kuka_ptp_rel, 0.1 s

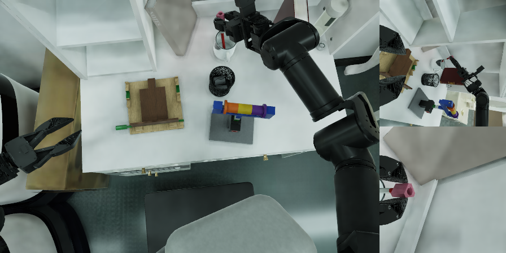R joints -63 -20 53 -55 -53 40 -1, 745 -124 157, 70 29 -65, 39 -92 1, 25. L joints 40 56 37 -109 48 6 -60, 385 343 265, 51 -80 -30, -84 -54 1, 36. Camera 201 41 1003, 20 -2 -98, -10 -99 0

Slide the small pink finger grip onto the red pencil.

R: PTP_REL {A1 0.79, A2 -0.72, A3 -0.10, A4 -1.33, A5 -0.10, A6 -0.63, A7 -0.37}
R: GRIP(0.0)
L: GRIP(36.0)
